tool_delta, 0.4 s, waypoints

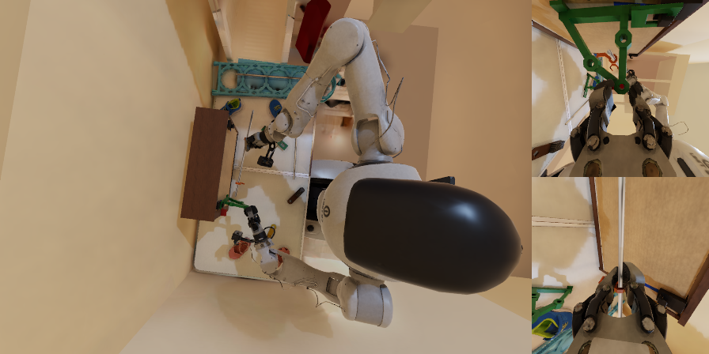R -88 951 178, -71 66 -23, -69 -72 7, 7. L -76 945 -106, -38 3 92, -8 -100 0, 25. Camera 1189, 0 100 4, 100 0 0

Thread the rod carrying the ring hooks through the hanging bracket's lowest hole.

R502493499500500500493 L500500500500500500487
